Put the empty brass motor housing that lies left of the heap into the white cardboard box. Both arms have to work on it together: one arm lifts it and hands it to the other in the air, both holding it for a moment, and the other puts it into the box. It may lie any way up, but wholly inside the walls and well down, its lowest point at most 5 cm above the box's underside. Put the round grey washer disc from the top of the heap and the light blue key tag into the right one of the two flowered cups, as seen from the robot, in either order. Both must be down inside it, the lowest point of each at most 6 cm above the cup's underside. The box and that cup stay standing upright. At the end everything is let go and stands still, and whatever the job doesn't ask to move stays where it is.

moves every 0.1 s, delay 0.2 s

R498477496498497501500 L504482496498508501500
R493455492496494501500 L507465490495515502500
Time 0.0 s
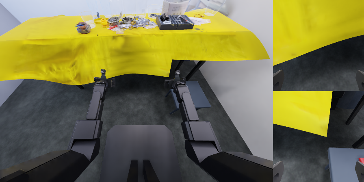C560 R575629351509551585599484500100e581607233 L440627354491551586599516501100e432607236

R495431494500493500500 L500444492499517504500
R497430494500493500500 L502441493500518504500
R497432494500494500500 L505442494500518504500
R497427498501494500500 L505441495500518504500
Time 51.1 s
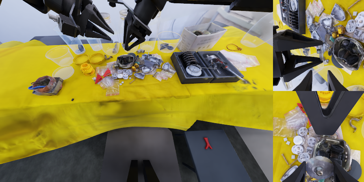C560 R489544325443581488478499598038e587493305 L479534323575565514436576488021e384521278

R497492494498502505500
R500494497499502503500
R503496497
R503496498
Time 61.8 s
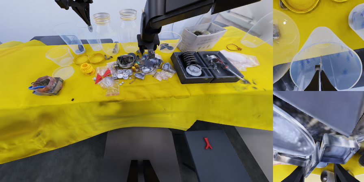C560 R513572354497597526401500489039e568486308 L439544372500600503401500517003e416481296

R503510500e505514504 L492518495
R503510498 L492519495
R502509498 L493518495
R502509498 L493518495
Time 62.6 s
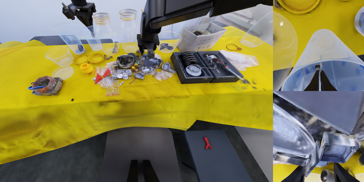C560 R513572354496596526401499489039e569488308 L439550372500600502401500517003e416484297

R501508498 L492509495498499501507
R501508499 L493509495
R502508499 L493509496
R501508498 L494508497
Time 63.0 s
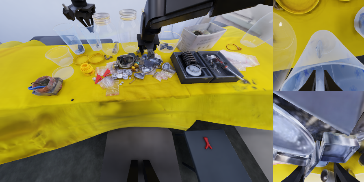C560 R513572354496596526401499489039e569488308 L439551372500600502401499516010e416484297

R501508498 L497504498
R501508498
R502508498
R501508498
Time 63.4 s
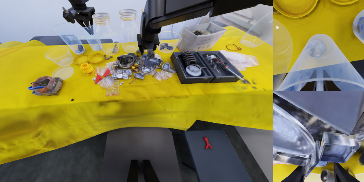C560 R513572354496596526401499489039e569488308 L437553371500600501401499516009e415485297

R502508498
R501508499
R502508498
R502508498
R502508498
R501508498
R501508498
R501508498
R502508499
R501508499
R502508498
R501501498
R501494498
R503495498498497500500
R505497497498493499500
R506503498499495499500
R505506498
R505507499
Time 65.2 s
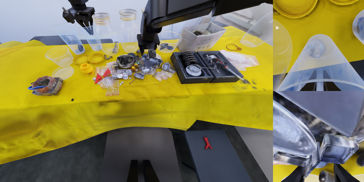C560 R512572353494597524401498483039e570487308 L437553371500600501401499516009e415485297

R505506499e504507502
R505505499e504507502
R504505499
R504505499
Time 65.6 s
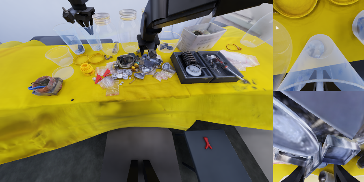C560 R513572353494597525402499482039e570487308 L437553371500600501401499516009e415485297

R504505499
R504505499
R504505499
R504505499
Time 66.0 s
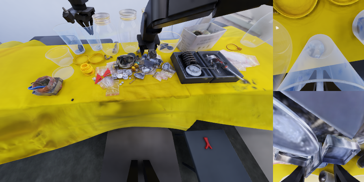C560 R513572353494597525402498482039e571488308 L437553371500600501401499516009e415485297

R504505499
R504505499
R504505499
R504505499
R504505499
R504501498
R504497498
R504494497
R503491497
R502494498
R501497499
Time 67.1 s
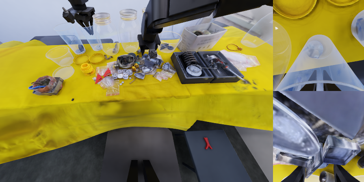C560 R513572353494597524402499482039e571488308 L437553371500600501401499516009e415485297

R500498499
R500501499
R500504499
R500505498
R500505498
R500505498e502507502
R501505498e502507502
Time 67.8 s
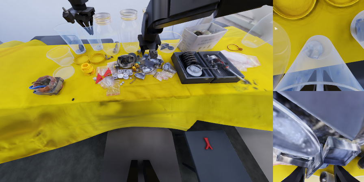C560 R514572353495597524402499483039e572488308 L437553371500600501401499516009e415485297

R500505497
R501505498
R501505498
R501505498
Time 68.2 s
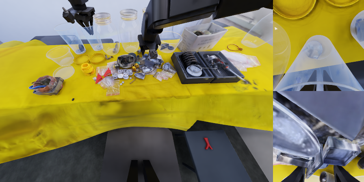C560 R514572353495597524402499483039e572489308 L437553371500600501401499516009e415485297

R501505498
R501505498
R501505498
R501505498
R501505498
R501505498
R501505498499500499495
R501505498499500499495
R500505497498500500490
R499505497498499500490
R498504498499499500490
R499504498499500499490
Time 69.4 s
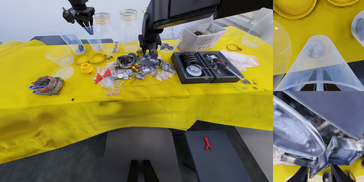C560 R515572353495597525401499483028e573489308 L437553371500600501401499516009e415485297

R500504499499500499490
R499504498499500499495
R500504498499500499495
R499504498499500499495
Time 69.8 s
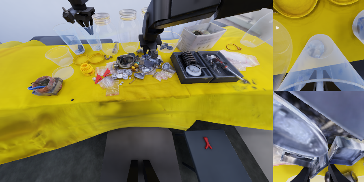C560 R515572353494597525401499483024e573489308 L437553371500600501401499516009e415485297

R500504498499500499505
R499504499
R499504499
R499504498
R499504498
R499504498
R499504498
R499504498
R499504499
R499504498
R499504498
R499504498
R499501500 L500485500
R498498501 L500470500
R499497501 L500467502
R498494502 L500460505505500499500
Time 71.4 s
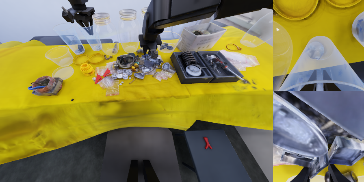C560 R515572353494597524401499483024e573489308 L437552370499600498401499516009e415485297

R498490503502499499500 L501461504505500499500
R497488504 L500465503504499499500
R497479504505500500500 L500459504508499498500
R497469505508500500500 L499453504511499497500
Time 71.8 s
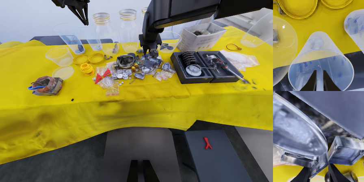C560 R515572353494597523401498483024e573489308 L437540370499600501401498517009e415479294

R494460499508496501500 L498465502508500498500
R491451496509492502500 L500484500504500499500
R489452492509487503500 L507498485498500492500
R488460487507482503500 L512500470494501485500
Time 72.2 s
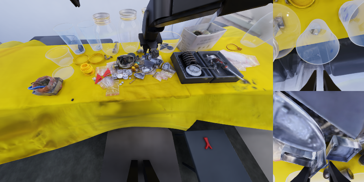C560 R514568351495596526402500481024e574487307 L436525371501599512401499515009e412473289

R493473490505488502500 L506498477496501490500
R494473490506489501500 L507498477496501490500
R490470486506484502500 L515495470495502485500
R493471491506489501500 L507494477498502490500e486495484
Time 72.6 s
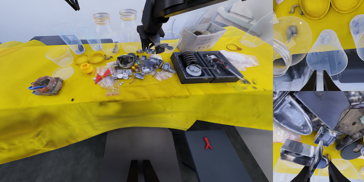C560 R511560346485595529408497462024e578480303 L438527363516599506402515514009e405475284

R495472492506490501500 L507494477498501490500e487495483
R488472487506484502500 L511493471495500487500
R487469484507481502500 L514499465494501483500
R487468486508481502500 L515500468495501482500
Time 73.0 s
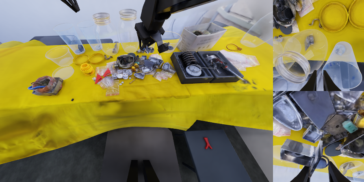C560 R507555341477593529417496445024e581477301 L443526352534594500407533513009e399475279

R486472487506482503500 L521503470495502482500
R486474488505482504500 L523507472495501483500e485512489
R485474491506482504500 L524512474495500483500e486514491
R484476492506483505500 L524512476497500484500
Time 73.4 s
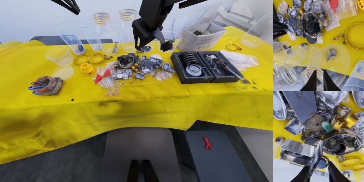C560 R501550333466591524436496423024e584475298 L450524341558581495419558510009e390480272

R483478493505483505500 L528517478496500482505
R483480495505483505500 L531516480496501482505
R484481498505485504500 L530515483497501484506
R486485500503488504500 L525513486498500487500
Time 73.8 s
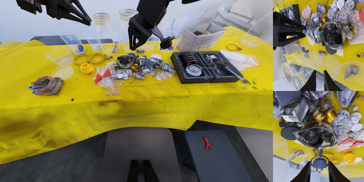C560 R495545327455588516461496408024e586475298 L461529333577563494437577506012e384487269

R487487500503490503500e499505504 L519511487498500489500
R491488503503495502500 L511505491498501493500
R491488502502496503500 L509505494498501495500
R492488501503495502500 L510503496499499494500
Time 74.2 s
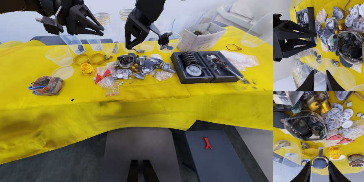C560 R491543324449586509478497403024e587477299 L470534329587549493451587505016e383493270

R491488502503495502500 L511506494498500494500
R491489502503496502500 L509505493498501495500
R491489503503497502500 L507503496498500496500
R491490500503496501500 L507502496499500496500
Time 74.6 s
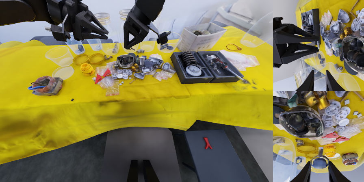C560 R490542324447584506484497401024e587479299 L474535327590542493458591504016e383496271

R491490501503496501500 L507503496499500496500
R490489500502495502500 L507503496498500495500
R492490502502497502500 L506502497499500497500
R493490504 L503501498
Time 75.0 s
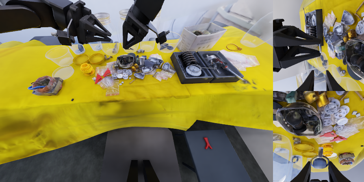C560 R489542323446584503490497401024e586479300 L476536326592537493463593504016e383498272

R494490503 L502499499
R494490502 Le499505500
R494490502 Le499505500
R494490502
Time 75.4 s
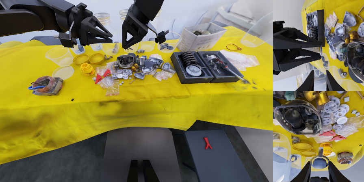C560 R488542323445584502491497400024e586480300 L477537326593536493464593503016e382499272

R496492502
R498493502
R499496501
R499497501
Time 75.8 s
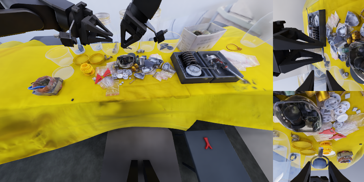C560 R487541323445583502492497400024e585480301 L478536326593535493465594503016e382500273

R500497500
R500497501
R500497500
R500498500
R500498500
R500498500
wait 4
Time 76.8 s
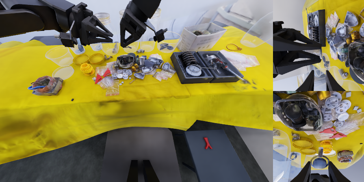C560 R487541323445583503492498400024e585479300 L478536326593535493465594503016e382500273

L506503497
L512506494
L515507492
L515505492
L514504494
L514504495
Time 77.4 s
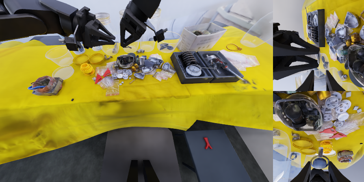C560 R487541323445583503492498400024e585479300 L480538324594535495465594502016e382501273

L515504496
L514503497
L514503496
L512503496
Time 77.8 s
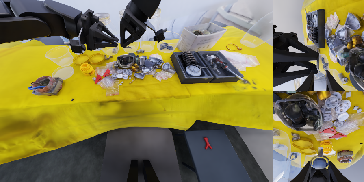C560 R487541323445583503492498400024e585479300 L483540324593535495465594502016e383501274

L510502497
L508501498
L507500498499502500484
L507500498499502500484
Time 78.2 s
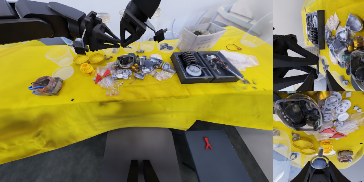C560 R487541323445583503492498400024e585479300 L484540323593535494465594502016e384502276

L507501499
L506500499
L505500499
L505500499
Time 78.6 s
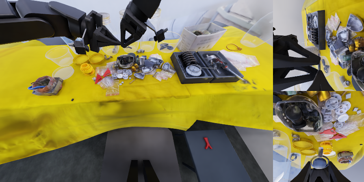C560 R487541323445584503492498400024e585479300 L485540323593535494465594503000e384501276

L505500499
L505500499
R499498500 L505499499
L505499499
R499498500 L505499499
R499498500 L505500499
R499498500 L505500499
R499498500 L504499499
R499498500 L504499498
R499498500 L505499499
R499498500 L505499499
R499498500 L504499498
R499498500 L504499498
R499498500 L498497499
R499498500 L493495499
R499498500 L490494501
L491494502501499500522
L494496502501498500522
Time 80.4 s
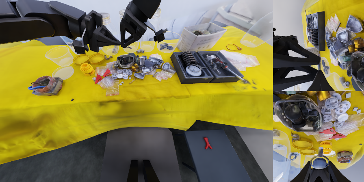C560 R487541323445583503492498400024e585479300 L485540323593535492465594503000e384501276

L494496502501498499516
L494496501
L494496501
L494496501
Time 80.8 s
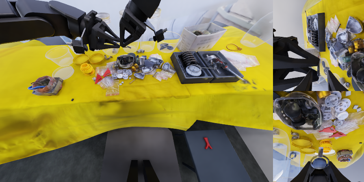C560 R486540323444583503492498400024e585479300 L485540323593535491465594503021e384501276

L495498501
L500499500
L504500500
L506501499
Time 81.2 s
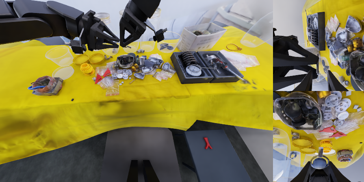C560 R487540323444583503492498400024e585479300 L483540323593535492465594502021e384502275

L508502498
L510502498
L511501498
L510501497
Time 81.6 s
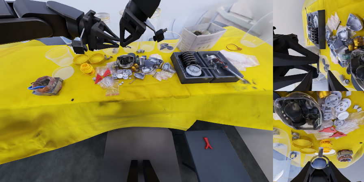C560 R487540323444583503492498400024e585479300 L484540324594535495465594503021e384502275

L508501497
L506501498
L506501498
L506501498
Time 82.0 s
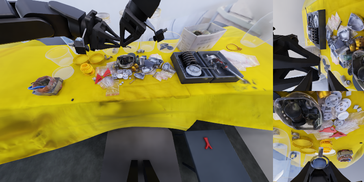C560 R487540323444583503492498400024e585479300 L485540323594535495465594503021e384501276

L504501498
L502501499
hold
hold
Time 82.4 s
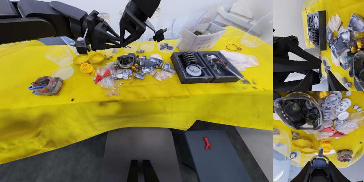C560 R487540323444583503492498400024e585479300 L486540323594535493465594503021e385501277

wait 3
L500499500500500500495
L500499500500500500495
L500499500500500500490
L500499500500500500492
L500499500500500500494
L500499500500500500495
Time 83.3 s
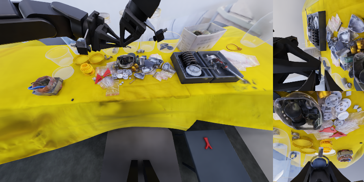C560 R487540323444583503492498400024e585479300 L487540323594535493465594503010e385502277

L500499500500500500495
hold
hold
hold
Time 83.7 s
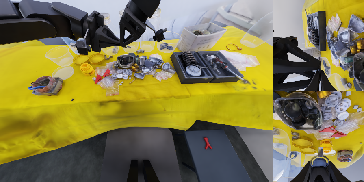C560 R487540323444583503492498400024e585479300 L486540323594535493465594503002e385502277

L500499500500500500505
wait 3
R500499500500500500533
R500500500500500500533
R500500500500500500521
hold
hold
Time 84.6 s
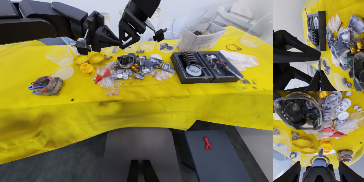C560 R487540323444583503492498400054e585479300 L486540323594535493465594503002e385502277

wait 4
R512496503 L486494503
R523492506 L473489505500500501500
R530489511 L463487512500497501500
R533497518 L463485518503495506500
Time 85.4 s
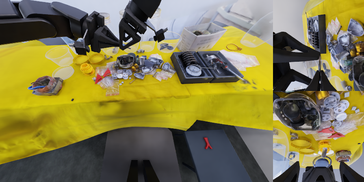C560 R488540322444583501494498400056e586479300 L486540321593535489465594503002e385501276

R531508519 L469489522504494511500
R532516520 L474487519505496511500
R532523519497501497500 L471488521504497513500
R531531519495501494500 L468487525504496516500
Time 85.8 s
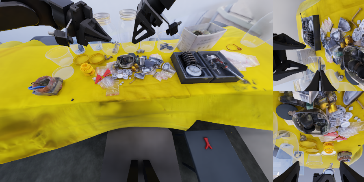C560 R499538328444583504495501400056e594480297 L476536323589544489456590504002e382497271

R520525514496501495500 L477487522504495510500
R512521508494500492500 L480486520504497510500
R509522504491497487500 L474490520503499516500
R503525505490495485500 L470482527505497517500
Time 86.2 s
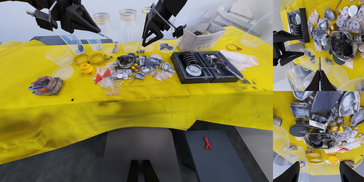C560 R508544333450586501496498400056e596483297 L466533329579560493440580506002e383491269

R498525504490494485500 L470480528505497517500e510481502
R499519503493498491500e481510513 L471484526504497517500e511482504
R500513503497501498500e496510506 L474485526505497516500
R501508499 L475485525505497518500
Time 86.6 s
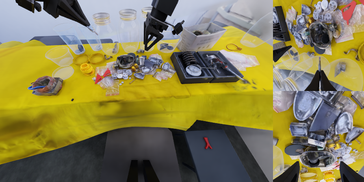C560 R510550335468594488502488401056e587483301 L456530335561579494421561510002e387484271

R502505500 L476487525504497517500
R502505500 L477489530505498516500
R502505499 L475489535506498515500
R502504499 L480491527504497510500e518485508
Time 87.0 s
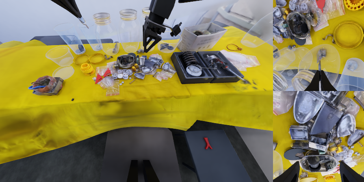C560 R510552335470594486501486401056e585484303 L447527343538592499408538513002e393477274

R501502500 L484493529504497509500e520488511
L484495533505498511500
L487497535505498510500
L489498522503497506500
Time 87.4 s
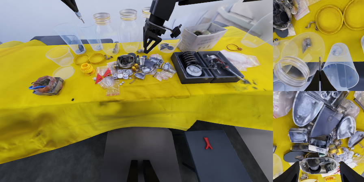C560 R510554335470594485501485401056e586485303 L442525354522597504404521516002e401472279

L489503517502497505500
L489504517502498506500
L492503518501498505500
L493502516502498505500
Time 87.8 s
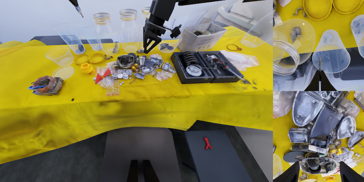C560 R510554335470594485501485401056e586485303 L440524362512599509402511517002e407470283

L491502514502498504500
L492502511501498503500
L491502511501498503500
L492502511501498503500
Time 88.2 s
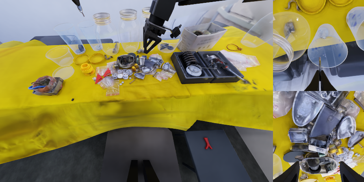C560 R510554335470594485501485401056e586485303 L439524366507599511402505517002e411470286

L492502511501498503500
L493502509501498503500
L493501506
L493501504e497505502
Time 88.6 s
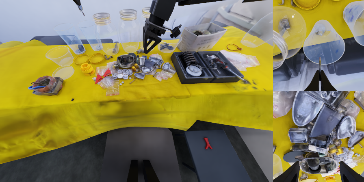C560 R510554335470594485501485401056e586485303 L439525369503599512402501518002e414471288

L493501503e497505502
L496502502
L494498502
L495497502
